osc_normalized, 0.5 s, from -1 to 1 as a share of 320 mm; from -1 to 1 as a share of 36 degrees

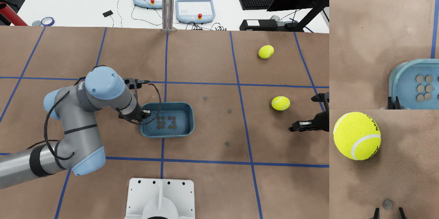R 354 -613 31, 0 -1 -100, -1 -100 1, 35. L 372 99 68, 1 -11 -99, 7 -99 11, 7. Camera 199 -14 647, 36 1 -93, 3 -100 0

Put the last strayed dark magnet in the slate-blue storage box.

[0.007, 0.000, -0.026, 0.000, 0.000, 0.000, 0.21, 0.000, 0.000, 0.000, 0.000, 0.000, 0.000, 1.00]
